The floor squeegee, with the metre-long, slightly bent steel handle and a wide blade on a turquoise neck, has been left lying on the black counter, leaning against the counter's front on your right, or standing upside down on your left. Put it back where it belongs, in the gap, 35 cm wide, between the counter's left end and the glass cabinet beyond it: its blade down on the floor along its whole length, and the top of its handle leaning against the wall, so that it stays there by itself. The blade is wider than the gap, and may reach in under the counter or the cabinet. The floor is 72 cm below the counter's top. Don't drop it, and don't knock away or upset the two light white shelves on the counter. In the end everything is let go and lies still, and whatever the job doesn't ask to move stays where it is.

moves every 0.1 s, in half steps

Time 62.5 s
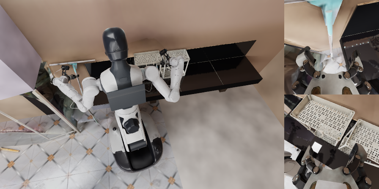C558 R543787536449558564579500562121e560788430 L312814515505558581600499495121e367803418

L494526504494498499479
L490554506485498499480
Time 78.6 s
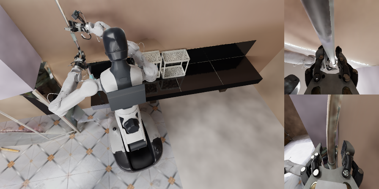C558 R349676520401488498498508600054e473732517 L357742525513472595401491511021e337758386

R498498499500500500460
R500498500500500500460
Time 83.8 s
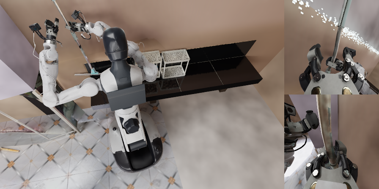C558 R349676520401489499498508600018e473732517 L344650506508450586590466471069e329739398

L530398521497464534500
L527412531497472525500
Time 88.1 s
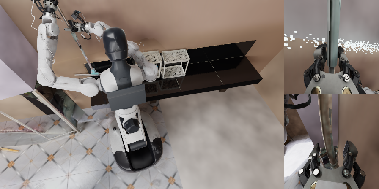C558 R350676520401488498497507600079e474733518 L349618528505448585597484485032e335702414

R577510502500500504500
R592518507498500508500 L495500488500496500490
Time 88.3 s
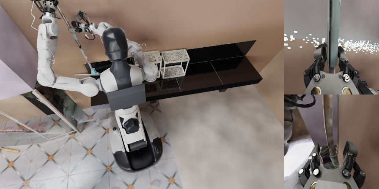C558 R359677520401486498497507600079e480738522 L349618528504448585598484485032e335702414

R590524506500500509500 L491500478499492502490
R590530506500500509500 L485500462496486503490
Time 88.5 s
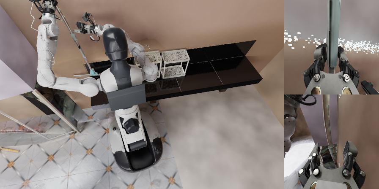C558 R368679521401483498497506600079e487745525 L348618525501449586598484489032e335703412

R590532508501500512500 L480502450495482502490
R589534510501500512500 L475500432496476503490
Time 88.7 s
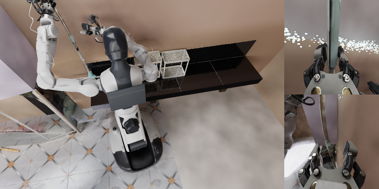C558 R377683521402479498497506600079e494751527 L345618520495451587599485498032e335704409

R589536510502500510500 L471500422496472503490
R589532510502500510500e561576494 L468498406495468502490
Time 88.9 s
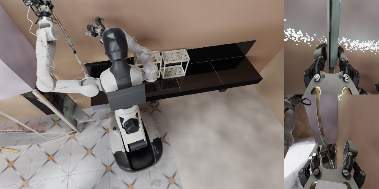C558 R386686522403475498497504600079e501758527 L341618511485452587599486509032e334707405

R589530510502502510500e559574489 L463496398495464502490
R573524511500502509500 L462492395497462501490
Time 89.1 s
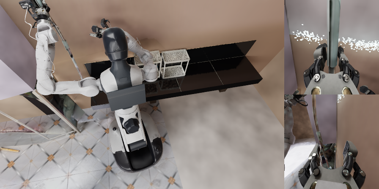C558 R394689523404472498497503600079e506765526 L337618501473454585596486524032e335708402

R556516509 L460492398497460501490
R529508505 L460494405498460499490
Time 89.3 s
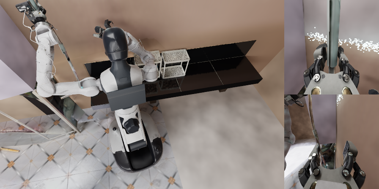C558 R398690523404471498497503600079e510768525 L332617490460455580591487538032e335709399

R510502503 L456496407498462499490
L452500412498462499490
